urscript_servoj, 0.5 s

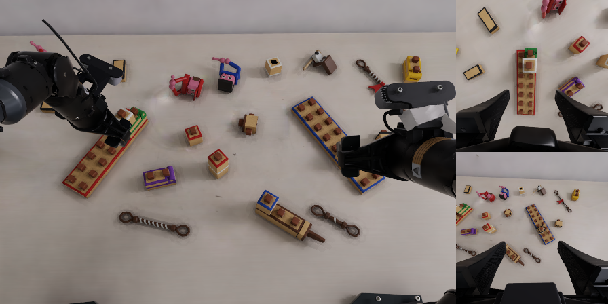R joints 27 57 -51 -21 58 38, 240 -219 249, 60 5 -80, 7 -100 -1, 100. L joints -9 103 -68 -3 50 24, 365 244 114, 20 -4 -98, -50 -86 -7, 89. Camera -4 8 698, 47 -1 -88, -2 -100 0
servoj([0.4726, 1.0013, -0.8886, -0.3704, 1.0114, 0.6585]) # right
rq_move(0) # right
servoj([-0.1629, 1.7953, -1.1880, -0.0531, 0.8768, 0.4208]) # left
rq_move(27) # left

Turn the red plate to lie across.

servoj([-0.0794, 1.9697, -1.2308, -0.1391, 0.8045, 0.5728]) # left
